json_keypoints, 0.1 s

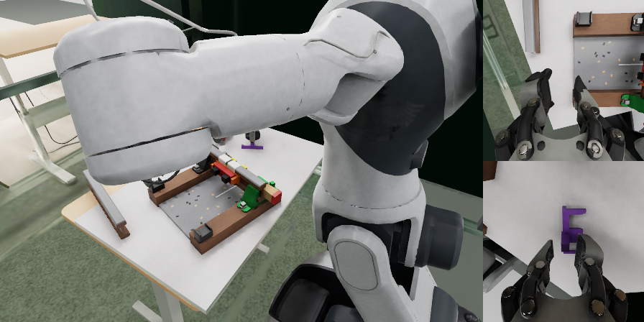R 417 -222 36, -21 34 -92, 47 -79 -40, 31. L 391 287 216, 49 -13 -86, -26 -97 0, 29. Camera -114 660 698, 44 -67 -60, -83 -55 0
{"right": {"points": [441.4, -263.2, 145.7, 404.6, -202.3, 45.8, 428.6, -242.7, 25.4]}, "left": {"points": [332.7, 302.2, 319.7, 384.6, 263.1, 216.0, 397.3, 310.0, 216.0]}}

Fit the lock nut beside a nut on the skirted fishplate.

{"right": {"points": [440.3, -264.2, 144.0, 410.3, -215.9, 37.9, 419.8, -231.6, 29.9]}, "left": {"points": [332.7, 302.2, 319.6, 384.7, 262.9, 215.9, 397.4, 310.1, 215.9]}}
